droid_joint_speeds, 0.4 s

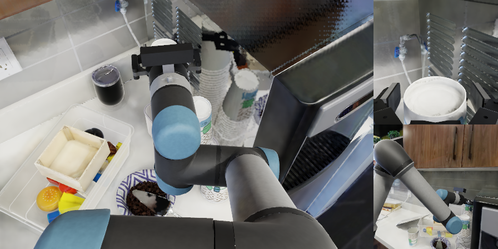R joints -219 -68 116 -212 -79 -3, 643 -287 349, 86 -44 -26, -46 -89 0, 74. Camera 145 -5 895, 46 -32 -83, -57 -82 0

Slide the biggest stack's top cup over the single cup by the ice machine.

[0.00, 0.02, -0.03, 0.01, 0.00, 0.00, 0.13]
